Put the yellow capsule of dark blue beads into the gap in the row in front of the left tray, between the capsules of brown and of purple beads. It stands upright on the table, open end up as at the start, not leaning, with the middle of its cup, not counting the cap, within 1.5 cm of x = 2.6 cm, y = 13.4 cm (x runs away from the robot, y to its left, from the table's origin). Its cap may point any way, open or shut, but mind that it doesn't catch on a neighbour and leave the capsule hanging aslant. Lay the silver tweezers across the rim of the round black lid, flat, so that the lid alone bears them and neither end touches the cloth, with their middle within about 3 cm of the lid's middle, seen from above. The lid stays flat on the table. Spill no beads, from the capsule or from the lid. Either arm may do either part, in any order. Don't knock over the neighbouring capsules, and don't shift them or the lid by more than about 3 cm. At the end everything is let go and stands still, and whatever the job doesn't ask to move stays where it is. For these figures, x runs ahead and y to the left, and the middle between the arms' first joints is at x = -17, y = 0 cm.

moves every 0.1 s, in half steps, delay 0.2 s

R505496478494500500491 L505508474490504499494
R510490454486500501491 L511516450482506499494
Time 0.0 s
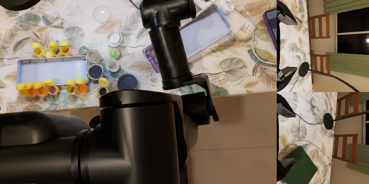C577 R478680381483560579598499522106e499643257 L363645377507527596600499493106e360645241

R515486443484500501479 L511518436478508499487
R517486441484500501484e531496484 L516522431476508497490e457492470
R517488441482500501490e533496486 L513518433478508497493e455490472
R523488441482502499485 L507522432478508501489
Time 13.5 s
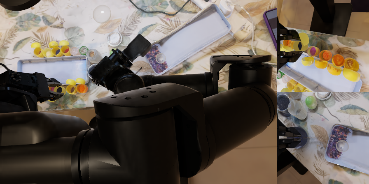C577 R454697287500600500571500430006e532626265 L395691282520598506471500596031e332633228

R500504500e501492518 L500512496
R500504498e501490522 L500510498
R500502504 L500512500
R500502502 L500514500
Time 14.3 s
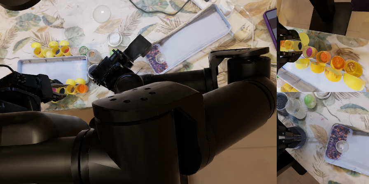C577 R455698287500600500571500430006e532624267 L395695282520598506471500596031e334634224

R500502500500500500514 L500500500500500500514
R500500500500500500513 L500500500500500500510
R500500500500500500510 L500500500500500500507
hold
hold
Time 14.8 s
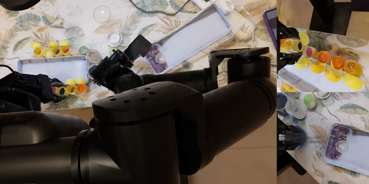C577 R455698287500600500571500430017e532624267 L395695282520598506471500596040e333634224

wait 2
R502482500 L498482500
R502464502 L498464500
R515440519502496500500 L492434498500506500500
R526422531 L484412495500510500500
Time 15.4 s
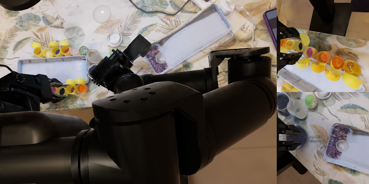C577 R455693287500600499572499430017e535621269 L394690281520598505471501596040e330632228

R538430546502494500500e542436532 L470416490502514500500
R541446552502492500500e544428532 L463432486502518500500
R532468544506496498500 L475462489502512500500
R513486523 L490486499e491490488
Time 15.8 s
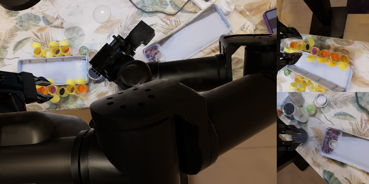C577 R461682292500600498575498434017e539615272 L389676278520598503480501598040e324628233

R502498504 Le503502486
hold
hold
hold
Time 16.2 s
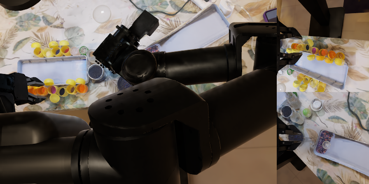C577 R462681295500600500575500434017e541611273 L388675278520598504482500598040e320625232

hold
hold
hold
hold
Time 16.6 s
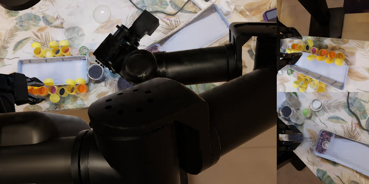C577 R462681295500600500575500433017e541611273 L388675278520598504482500598040e320625232

hold
hold
hold
hold
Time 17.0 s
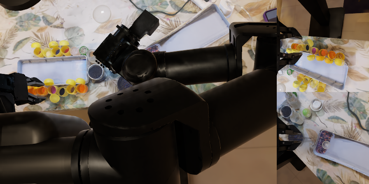C577 R462681295500600500575500433017e541611273 L388674278520598504482500598040e320625232

hold
hold
hold
hold
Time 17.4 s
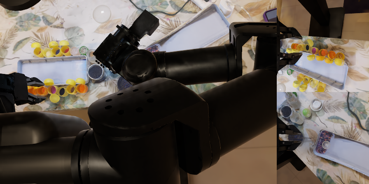C577 R462681295500600500575500433017e541611273 L388674278520598504482500598040e320625232

done
